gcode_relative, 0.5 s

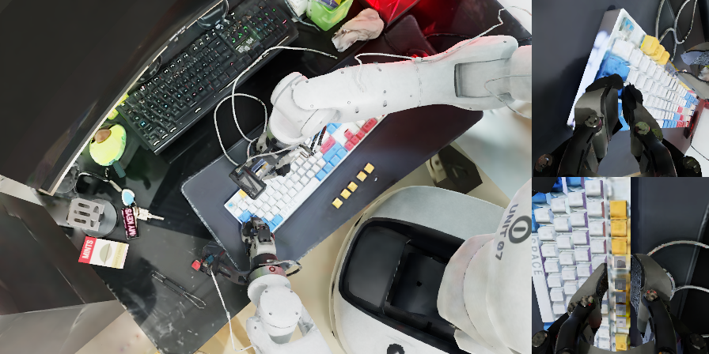R 474 -41 58, 17 41 -90, 93 -36 1, 22. L 444 63 41, 46 -65 -61, 8 -65 76, 0. Camera 379 167 1120, 7 -19 -98, -92 -39 0

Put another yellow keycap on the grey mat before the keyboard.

T1 G91 G1 X5.7 Y10.9 Z-15.0 A0.0 B0.0 C0.0 S21.6
